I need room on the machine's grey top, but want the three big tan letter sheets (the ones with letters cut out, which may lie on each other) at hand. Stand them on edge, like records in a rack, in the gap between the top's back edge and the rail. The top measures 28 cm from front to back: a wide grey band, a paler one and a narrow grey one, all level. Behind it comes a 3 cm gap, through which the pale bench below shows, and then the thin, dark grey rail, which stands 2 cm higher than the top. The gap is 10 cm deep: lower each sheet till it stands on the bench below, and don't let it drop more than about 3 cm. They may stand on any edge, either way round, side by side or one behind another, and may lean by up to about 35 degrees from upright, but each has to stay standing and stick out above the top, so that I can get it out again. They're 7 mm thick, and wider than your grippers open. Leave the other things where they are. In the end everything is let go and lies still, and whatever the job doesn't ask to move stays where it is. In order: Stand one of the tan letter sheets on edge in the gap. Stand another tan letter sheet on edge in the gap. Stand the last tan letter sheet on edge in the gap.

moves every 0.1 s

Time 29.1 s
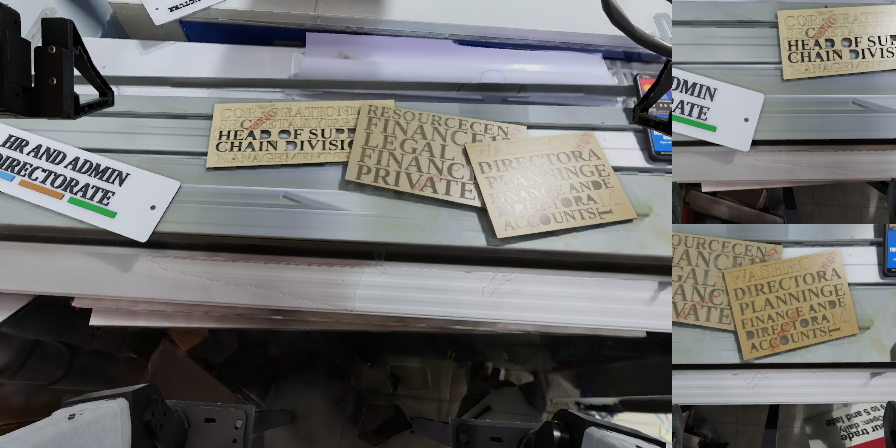C565 R568562305503589545600499494098 L432560312504588547600498495098

R501505504500497499500
R501509508499493498500
R502519517498486495488
R502526524498480494488
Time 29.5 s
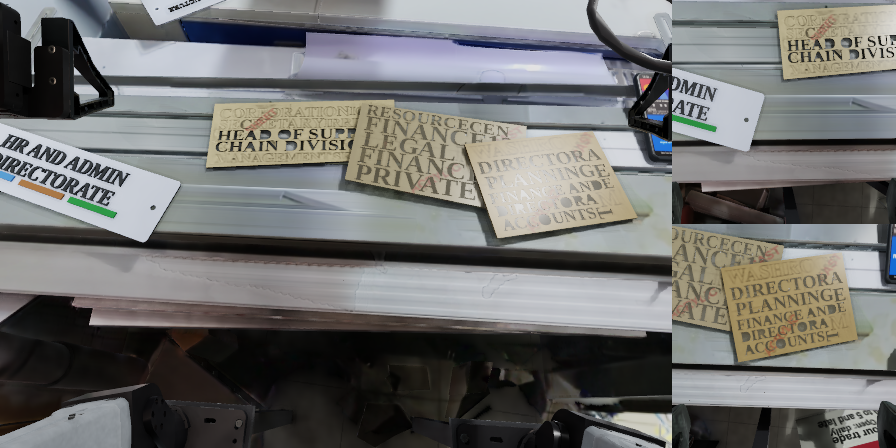C565 R569565307503590544600497499092 L432560312504588547600498495098

R502532527497475493485
R501533527497473492490
R500531528498471492487
R500531527498471492491
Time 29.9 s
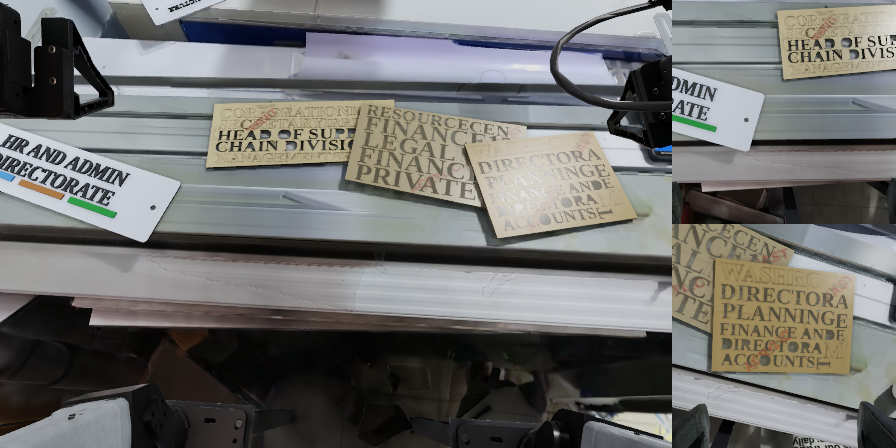C565 R571577317500591541596489525071 L432560312504588547600498495098

R500531528497470492487
R499532527497470492490
R500532528498470492486
R499532528498470492490
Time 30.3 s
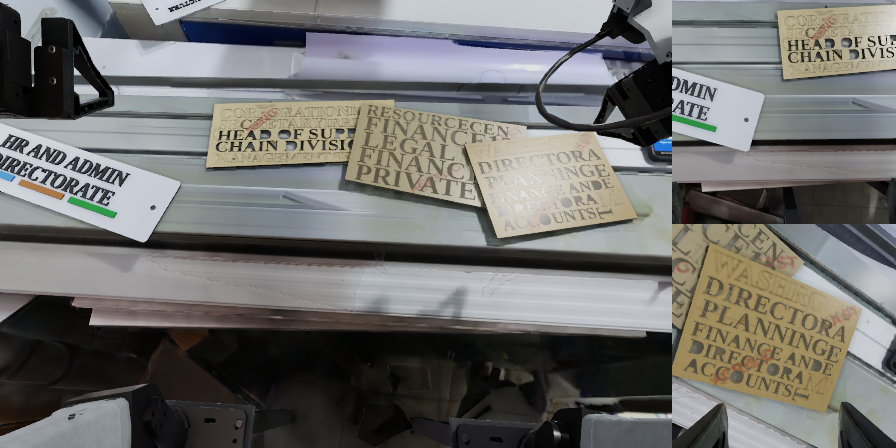C565 R573588326498593536585482550053 L432560312504588547600498495098

R498533528498470493487
R497533529498470493491
R497530530498470492487
R498527532499469492490
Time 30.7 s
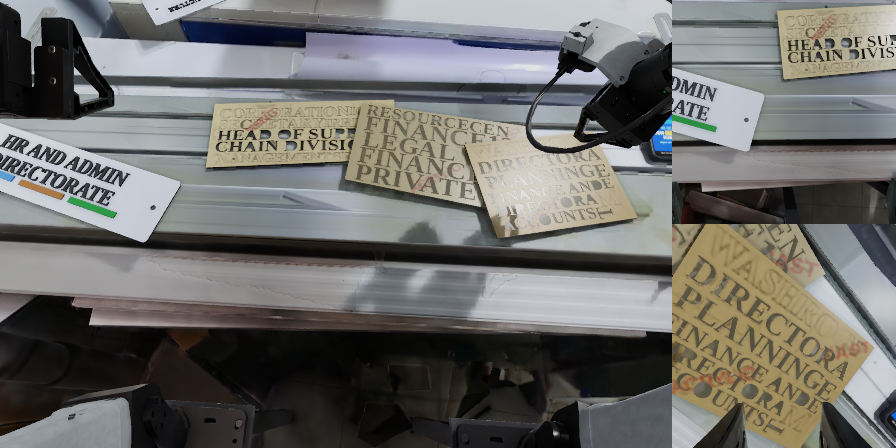C565 R574602333495596528566482573035 L432560312504588547600498495098

R500522536501469492486
R502520537503470491491
R502521537503470491487
R501523537502470491490
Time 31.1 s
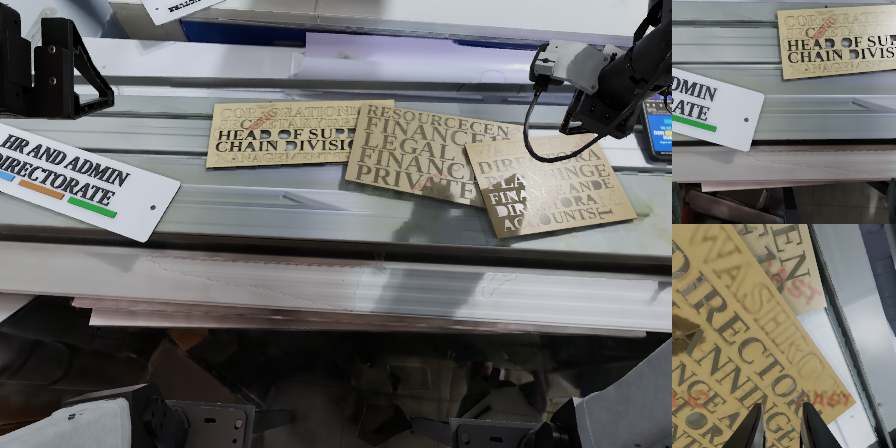C565 R575611341493597525546481587020 L432560312504588547600498495098

R503524537501470490489
R503525537501470490493
R504525533501471490490
R503523527501473490494
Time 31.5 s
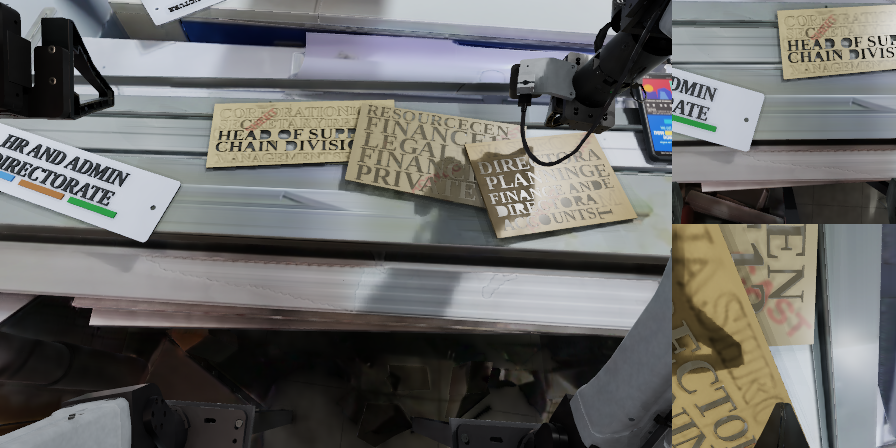C565 R576623351494598519515482597000 L432560312504588547600498495098

R502516521502479492500
R501513517502482493500
R501510514503485494500
R501511513503487495500
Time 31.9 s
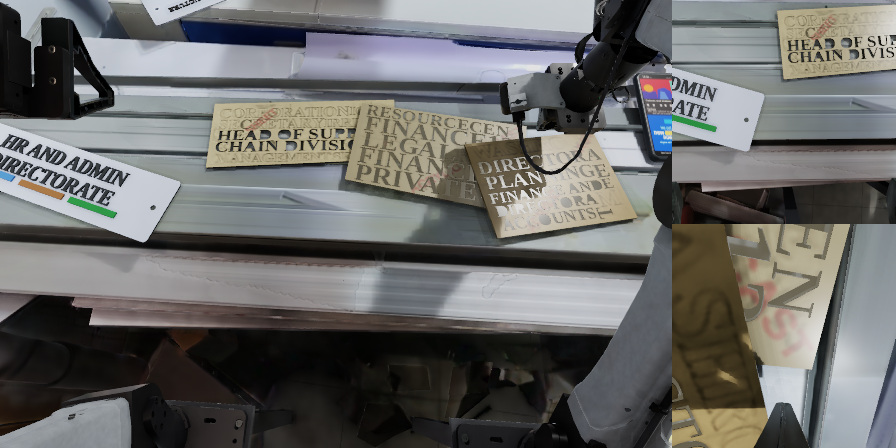C565 R576628354495598518499482598000 L432560312504588547600498495098

R500511510502489495500
R499509506500492496500
R499509504500495497500
R499510504500496498500
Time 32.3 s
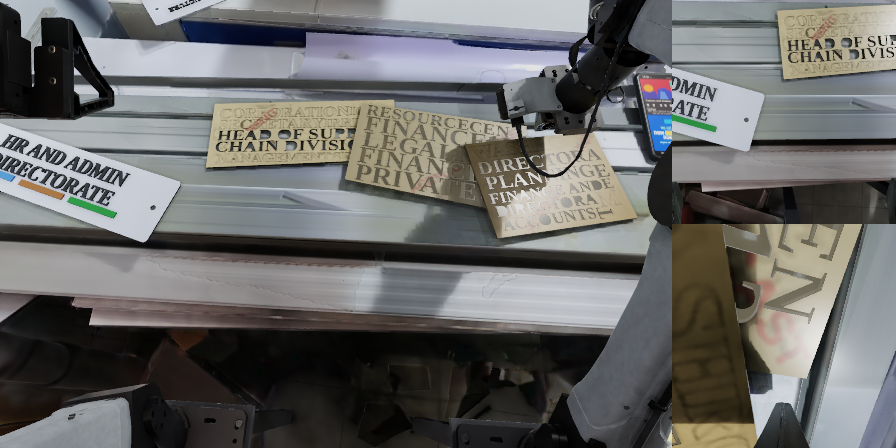C565 R576630356497598519491480598000 L432560312504588547600498495098

R499512504
R498513502
R498514500
R498514499
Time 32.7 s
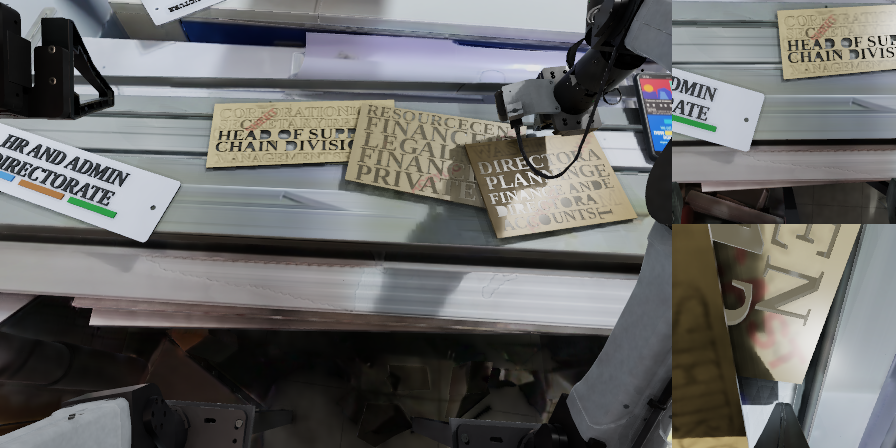C565 R577632356497598520490480597000 L432560312504588547600498495098

R498513499
R498511500
R498509500
R498508500
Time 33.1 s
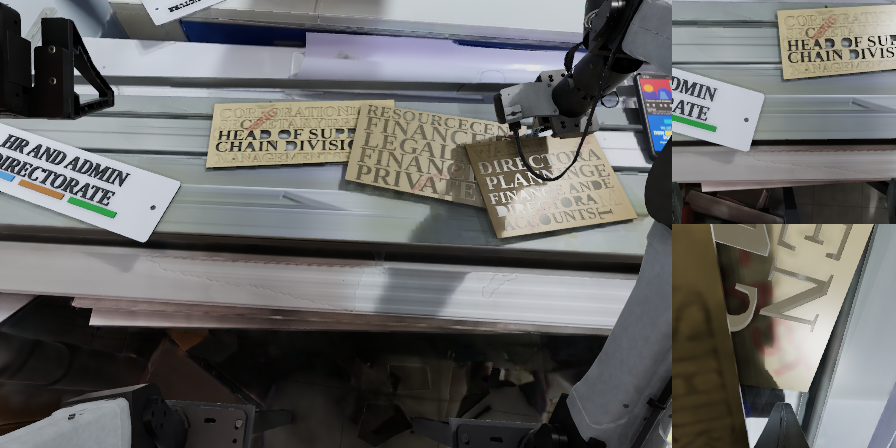C565 R577633356497598520490480597000 L432560312504588547600498495098

R498507500
R498507500
R498506500
R499505500
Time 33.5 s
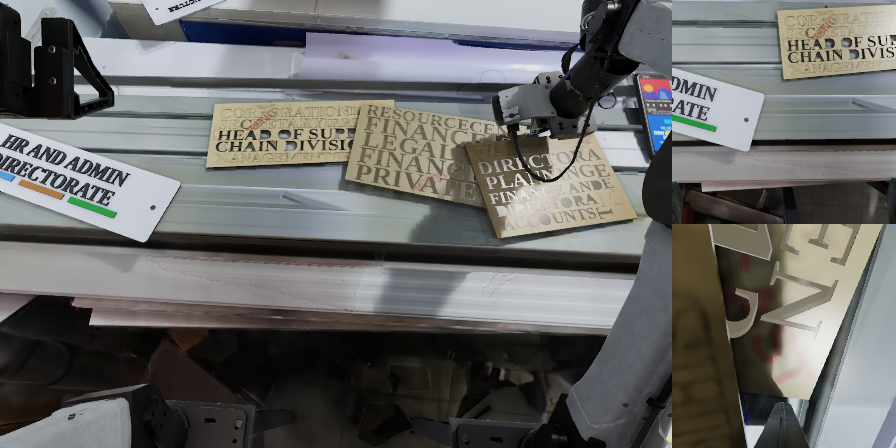C565 R576634356497598520489480597000 L432560312504588547600498495098

R499503500
R499503500
R500500494
R501498488
R502498479
R503498470
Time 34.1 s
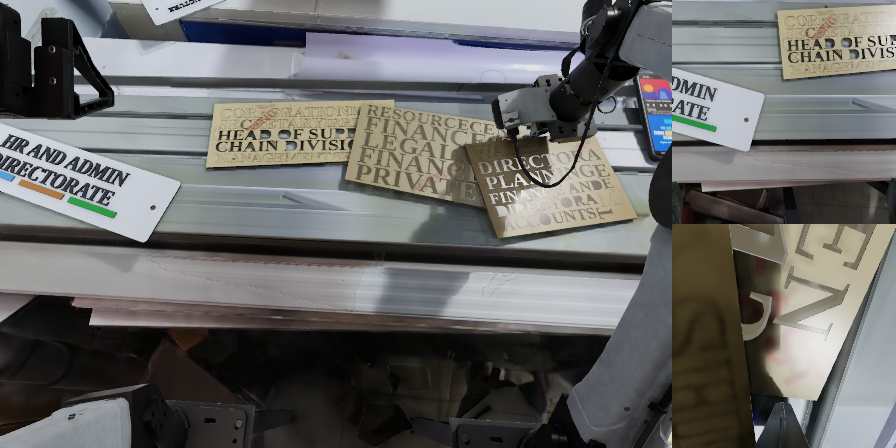C565 R576634354498598521488478597000 L432560312504588547600498495098

R504498465
R506498464
R508498466
R508498470
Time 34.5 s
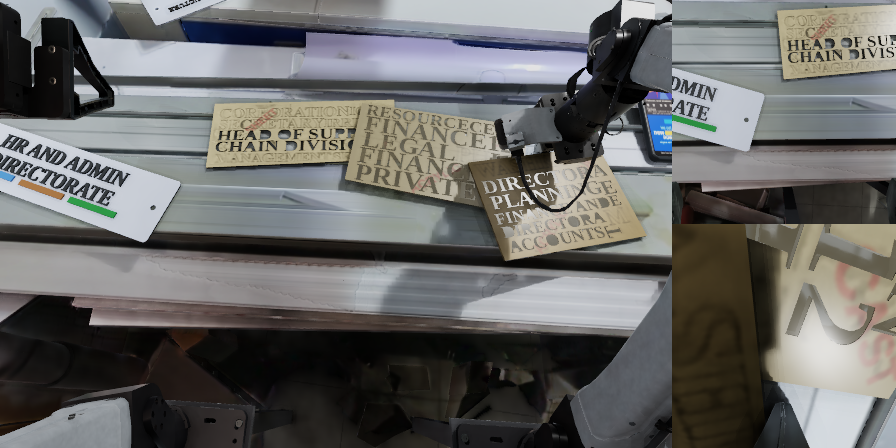C565 R576634345498598520487479597000 L432560312504588547600498495098

R507498477
R507498481
R506498486
R506498487
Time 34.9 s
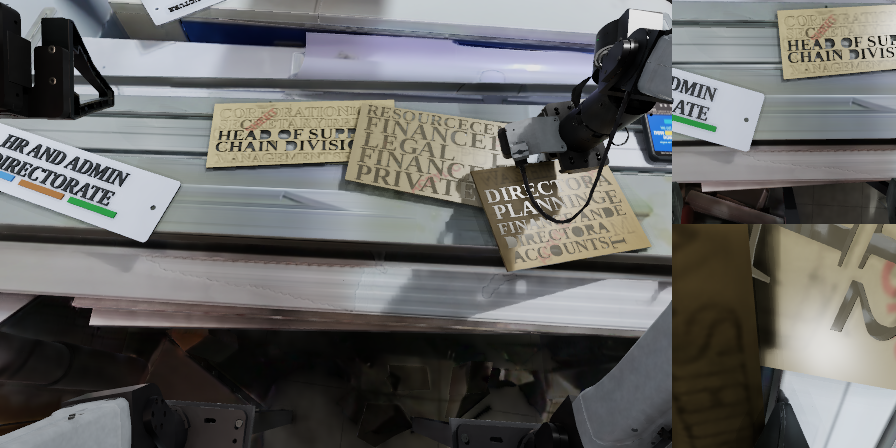C565 R576634342498598520486479597000 L432560312504588547600498495098

R505497491
R505497493
R505473502
R504450510
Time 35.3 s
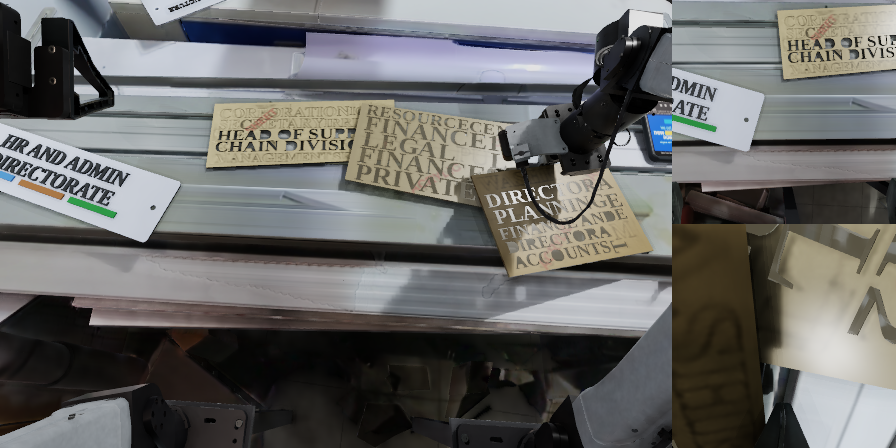C565 R576633340497598517487483598000 L432560312504588547600498495098

R504452502508503499515
R503466492518504497515
R498480466517504498510
R499480471512504499500
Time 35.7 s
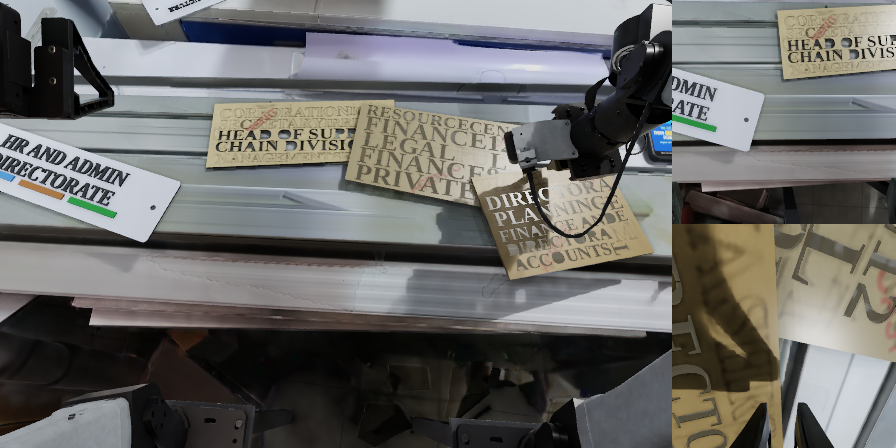C565 R575626334499596526486474595015 L432560312504588547600498495098

R501480473513505499515
R500483471516505499515
R498485459517505500507
R499483472514504501500
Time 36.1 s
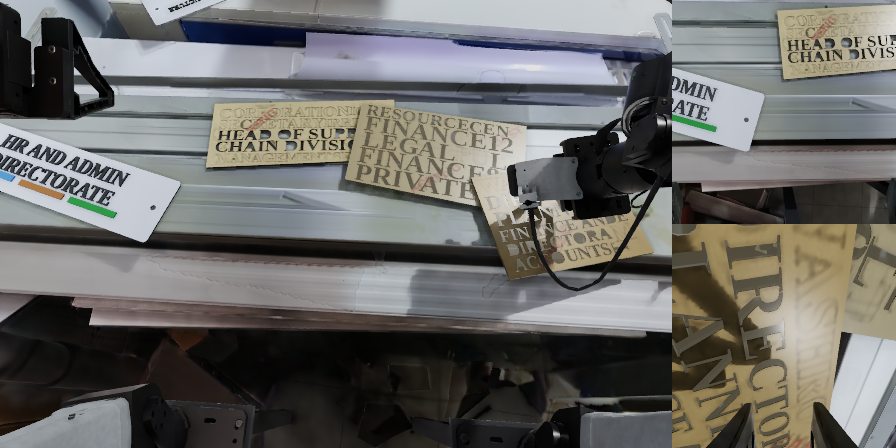C565 R574624323503592540488461591029 L432560312504588547600498495098

R498484474514504501515
R496486472516504501515
R495487461517504501507
R496487474514503501500
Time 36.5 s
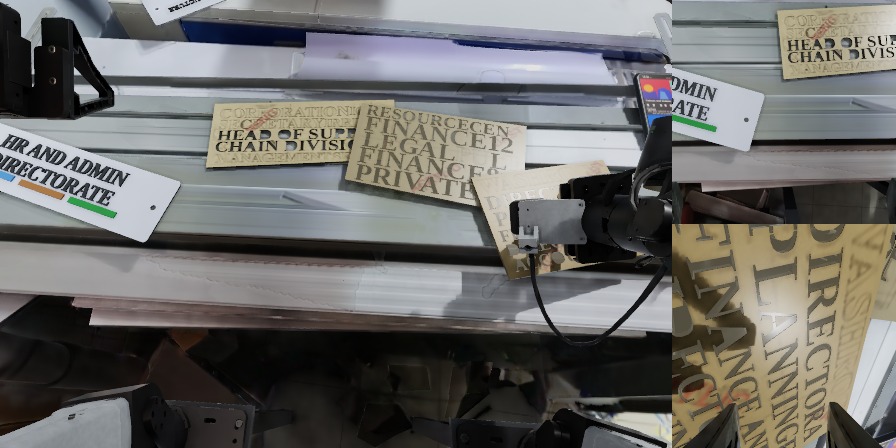C565 R573623311506585552489449585044 L432560312504588547600498495098

R496488476514503501515
R496490474515503501515
R495490470515503501507
R496489477514502501500
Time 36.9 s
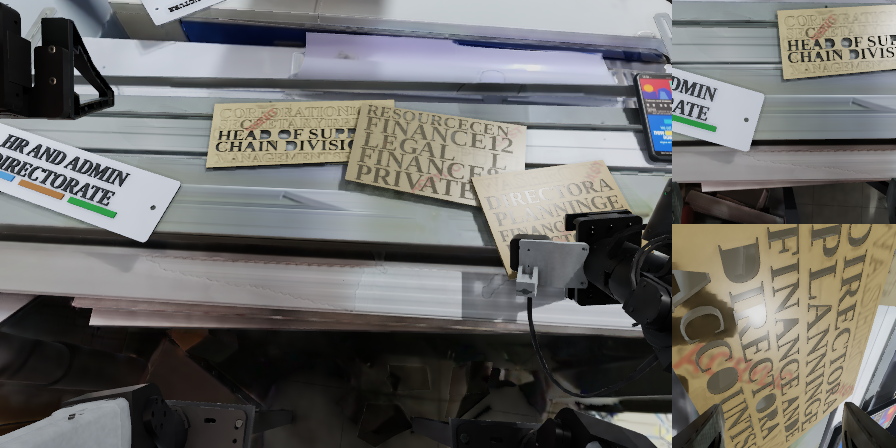C565 R572622301509578562491439578058 L432560312504588547600498495098

R497490488510501502500
R498497493507500502500
R498503494506500502500
R498505493505500502500
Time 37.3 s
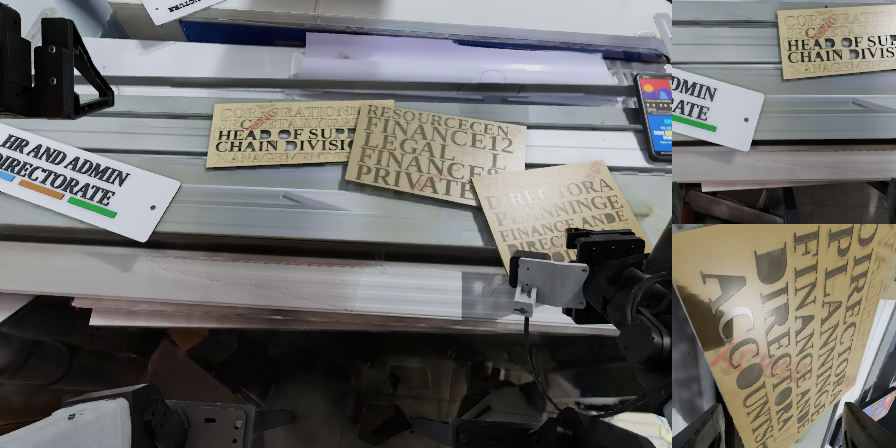C565 R571623298510575566492435575058 L432560312504588547600498495098

R498502495505499501500
R499499497506499501500
R499499498506499501500
R499500498505500501500
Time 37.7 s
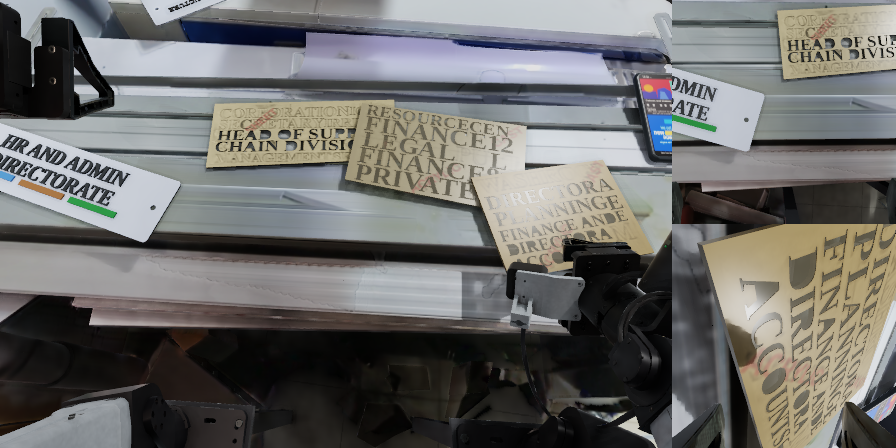C565 R571626295510573567492433574058 L432560312504588547600498495098

R498500498505500501500
R499498499505500501500
R500495501504500501500
R500493503504499501500
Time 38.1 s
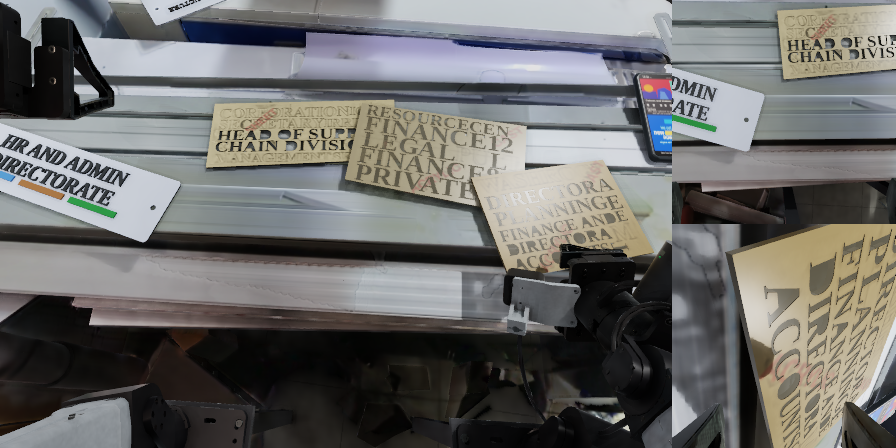C565 R571628294510573568492433573058 L432560312504588547600498495098

R500493503504499501500
R500493503504500501500
R500493503504500501500
R500494503503500501500
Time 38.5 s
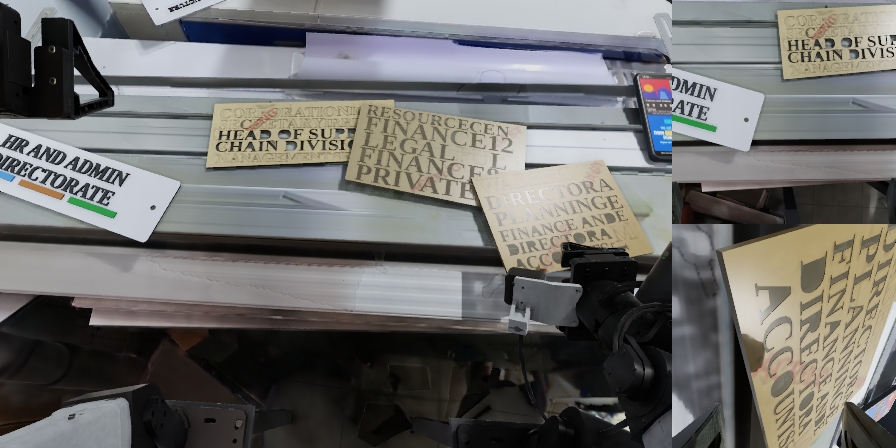C565 R571627294510572569492431572058 L432560312504588547600498495098

R500496502
R500498501
R500498501
hold
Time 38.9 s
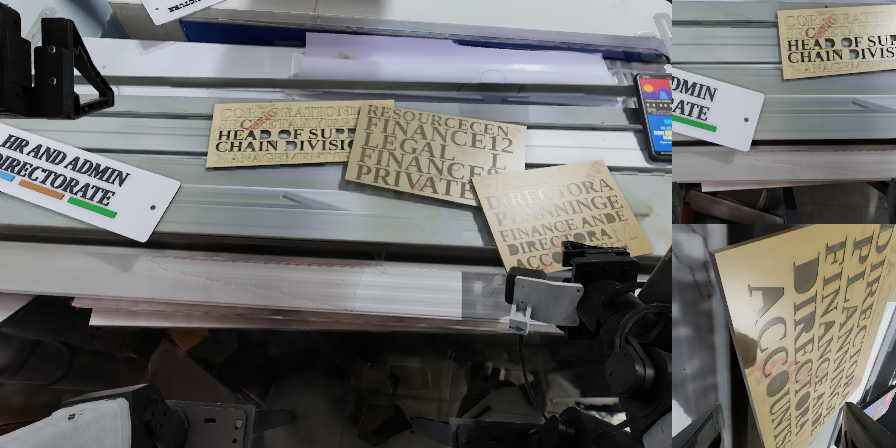C565 R571626294509571570492430571058 L432560312504588547600498495098

hold
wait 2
R502511505500498500500
R504522509500496500500
R501530510497496501500
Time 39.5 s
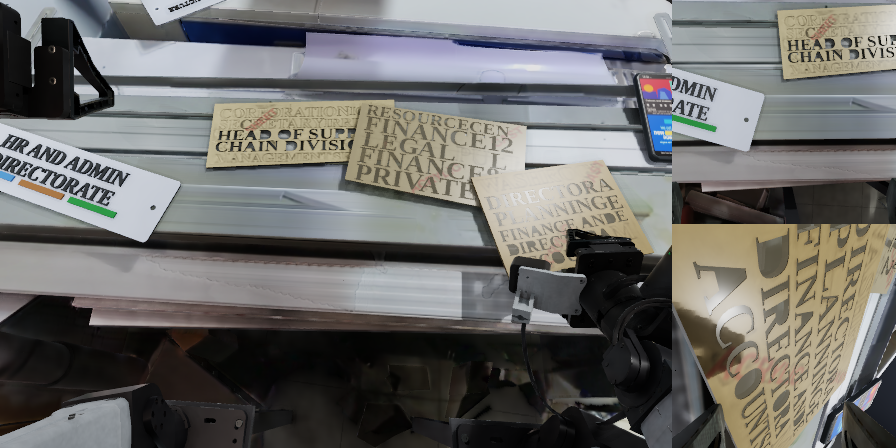C565 R573627299510567574491427567058 L432560312504588547600498495098

R496530509494496502500
R495519509496497501500
R495513507497498501500
R497506504498499500494
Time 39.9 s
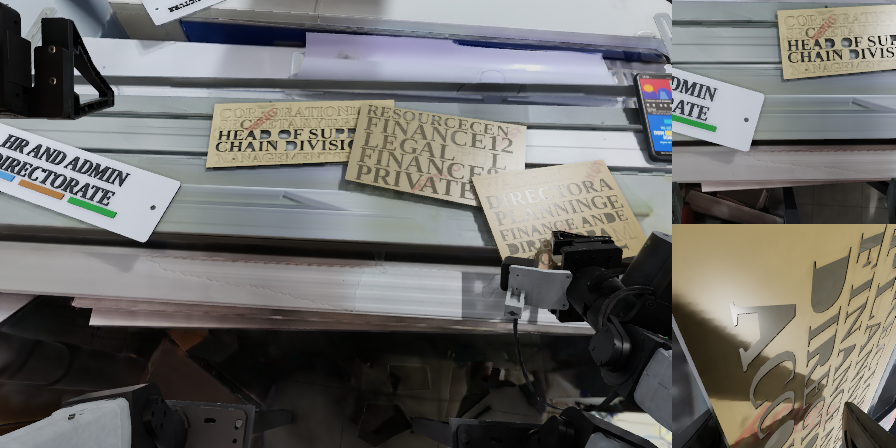C565 R572634301506569572491429570057 L432560312504588547600498495098

R499503501498500500494
R500500501499500499479
R500500501499500499481
R500500501499500499491
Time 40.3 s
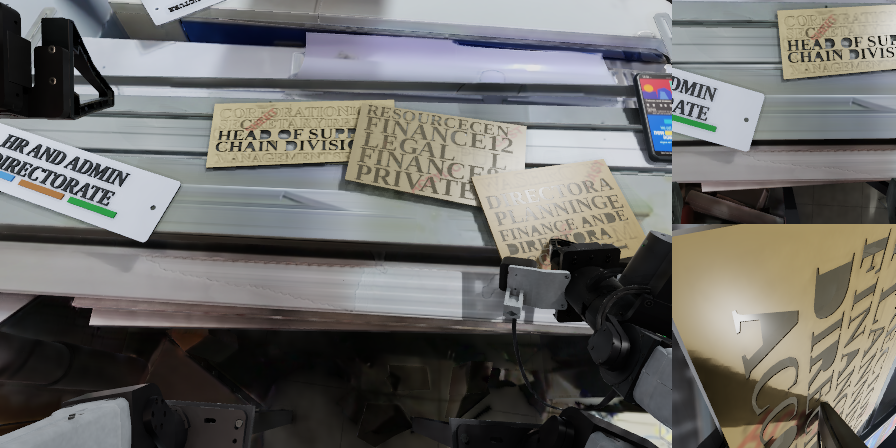C565 R572634301506570571491429570035 L432560312504588547600498495098

hold
hold
hold
R501496500499500499465
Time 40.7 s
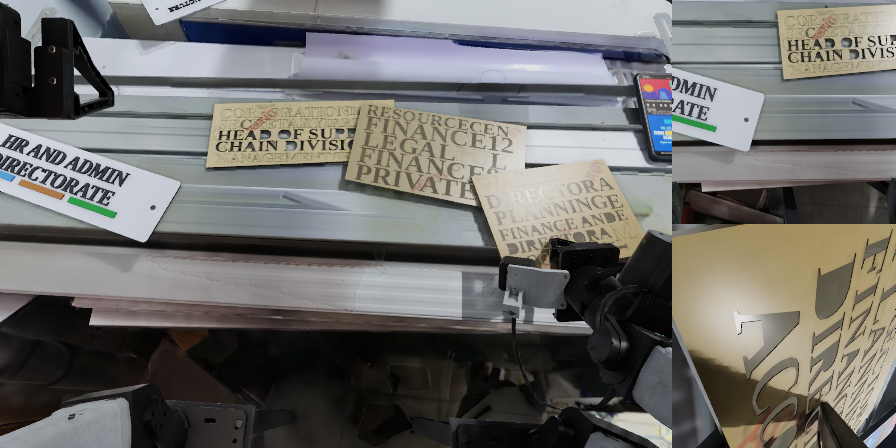C565 R572634302507570571490429570035 L432560312504588547600498495098

R501491499499500500465
R500487496497500500471
R498488491495499500476
R498483494495499500478
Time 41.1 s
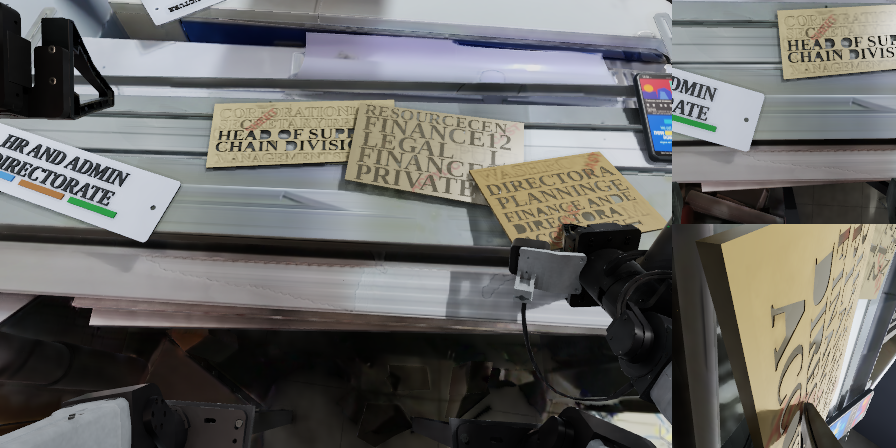C565 R573623305507566575491425566019 L432560312504588547600498495098

R497481495494499499481
R497479501494499499484
R497478506494500498487
R497480512494500498490
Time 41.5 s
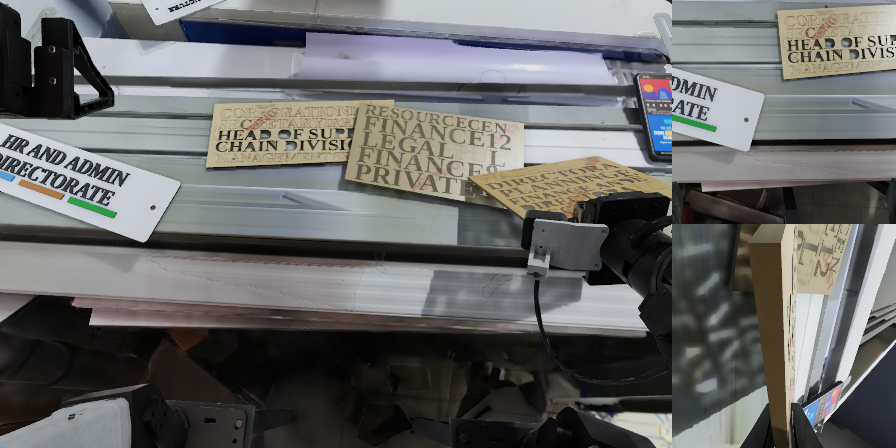C565 R571610308506566575491425566008 L432560312504588547600498495098

R497483515494500498493
R500477514495501499494
R501469511497501499494
R503475507500501499494
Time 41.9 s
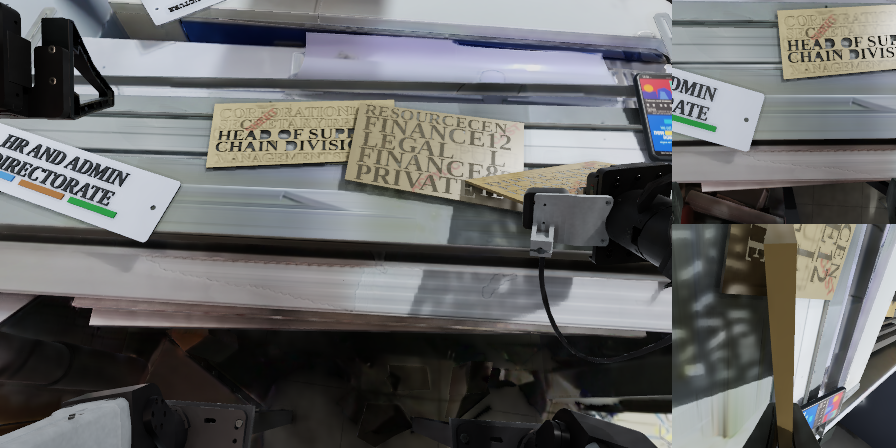C565 R570605311505573568490432573007 L432560312504588547600498495098

R504480508504501499494
R504487506504501499494
R503490505
R503490505
R503490505
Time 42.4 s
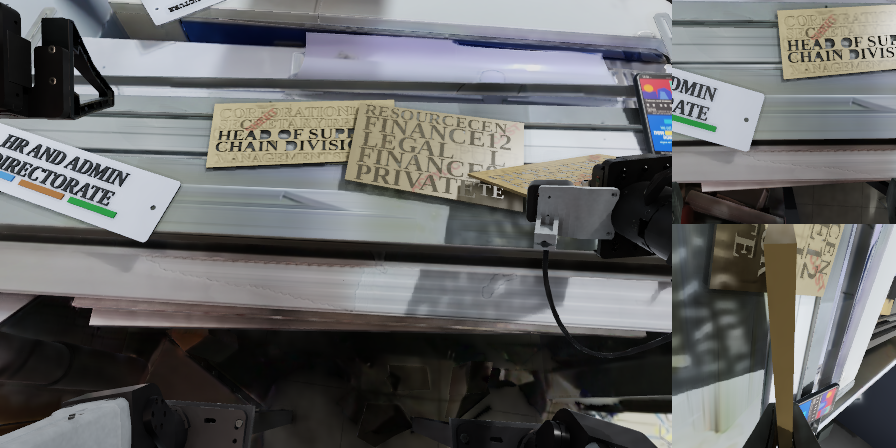C565 R570603312506572569490432572007 L432560312504588547600498495098

R503491505
R503493504
R502496502
R502497502
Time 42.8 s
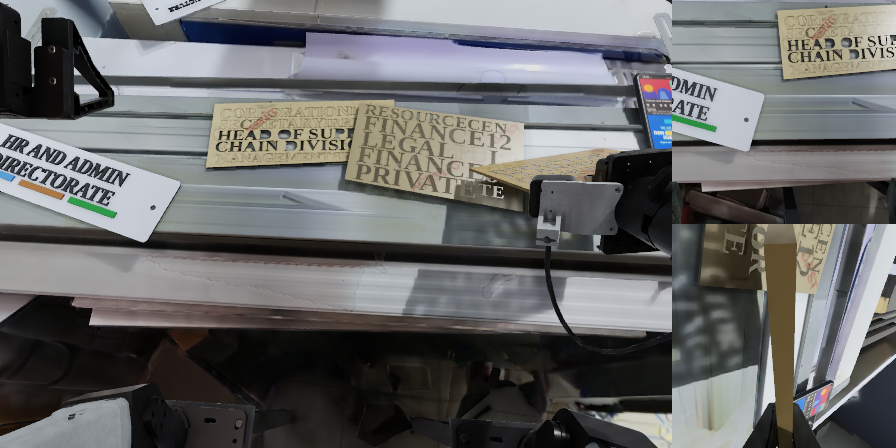C565 R570601312506571570490430571007 L432560312504588547600498495098

R501498501
R501498501
hold
hold
R503496507498502499494
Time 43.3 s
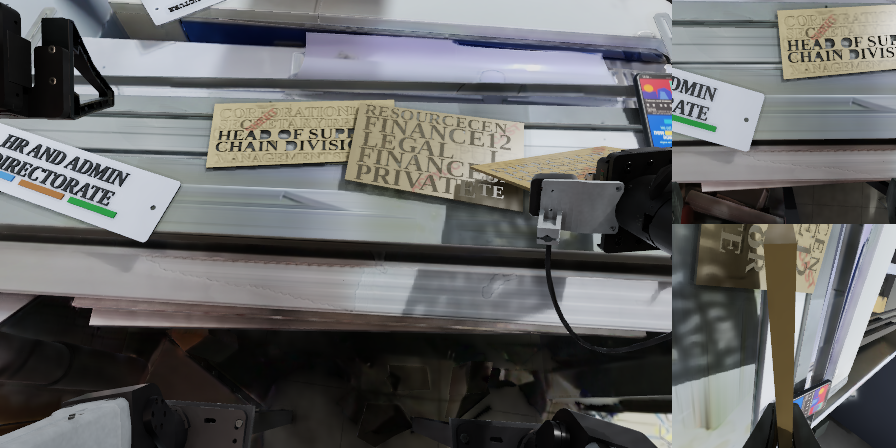C565 R570601313506571571490430571007 L432560312504588547600498495098

R506492514495503499494
R512488523492507499494
R514488528489509498494
R515487530489510498494
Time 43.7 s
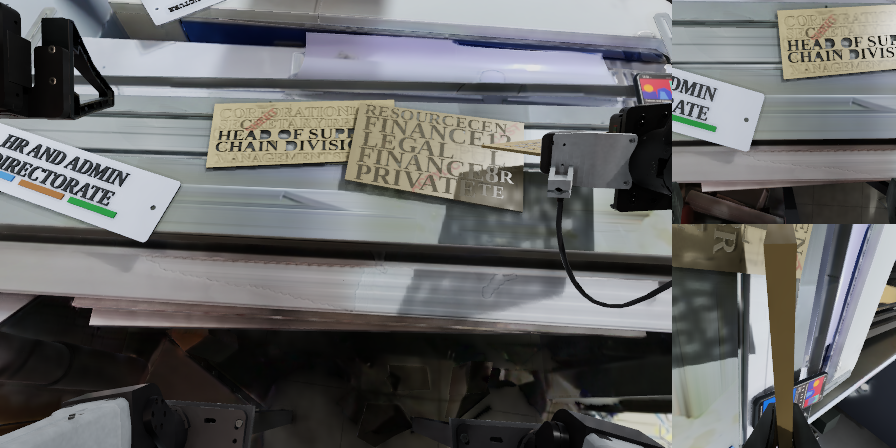C565 R574596320510575566493435575007 L432560312504588547600498495098

R516486531489511497494
R517486531488512497494
R516488530489511497494
R516493532489510497494
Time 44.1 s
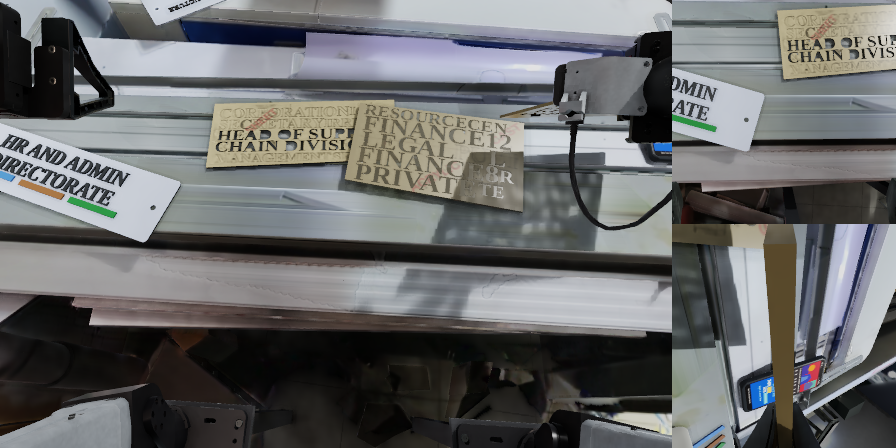C565 R579589334519583553501446584007 L432560312504588547600498495098

R514497533489509498494
R510506534490506498494
R507513532491504499494
R504518528491502499494
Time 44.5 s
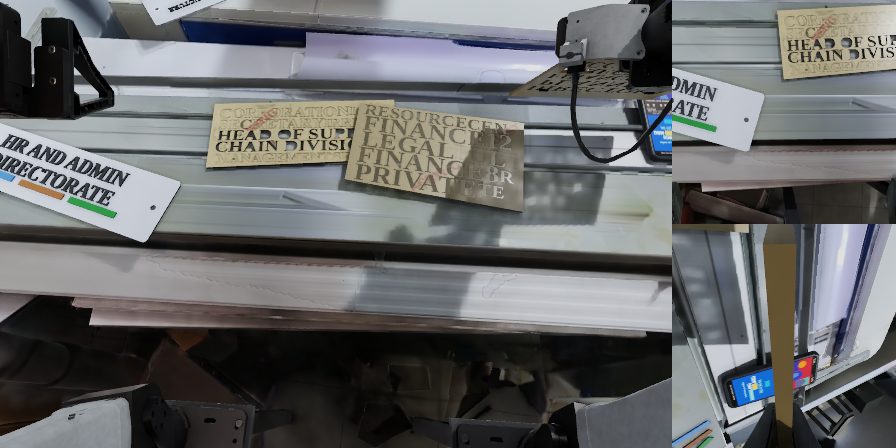C565 R583589347523587545505453588007 L432560312504588547600498495098

R503519528491501499494
R501519526491501499494
R501520525492500499494
R500524519493500500494
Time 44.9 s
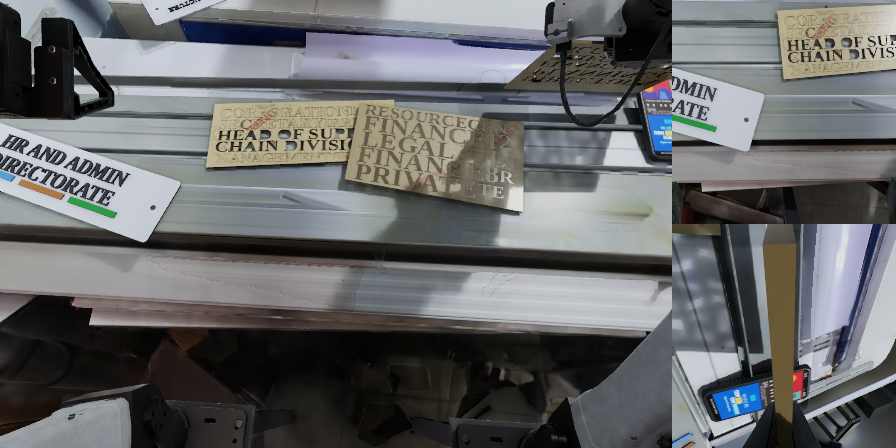C565 R584592356523589540506458591007 L432560312504588547600498495098

R500527513494500500494
R499529508493500500494
R498530507494500499494
R498532509494500499494
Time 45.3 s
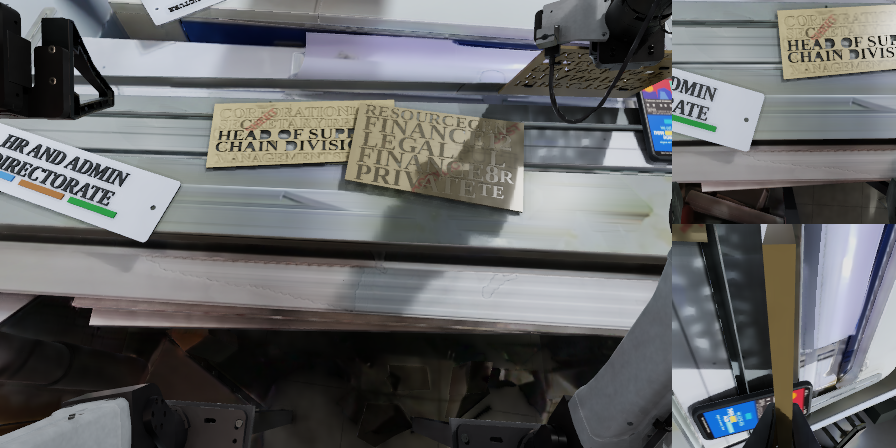C565 R585600362523590536506461592007 L432560312504588547600498495098

R498534509493500499494
R499539511492500500494
R499540511491500500494
R498533506492500500494
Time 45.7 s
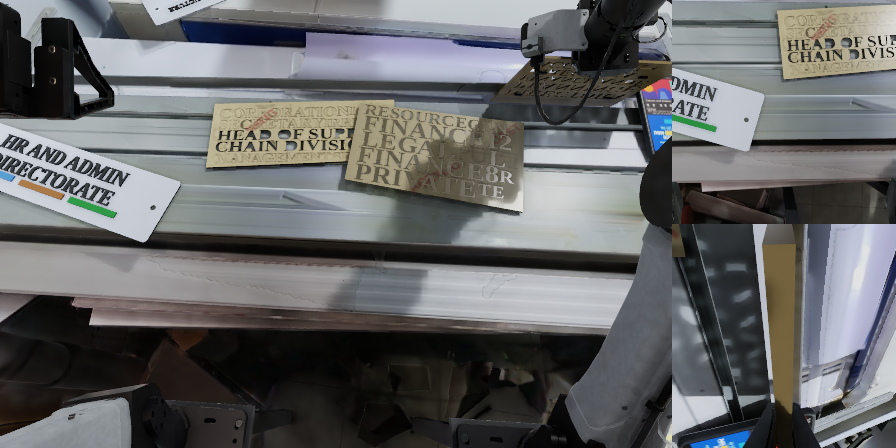C565 R585610367522592532507466594007 L432560312504588547600498495098

R498530502492500500494
R497525501492499499494
R498524502492499499494
R497525500492499499494
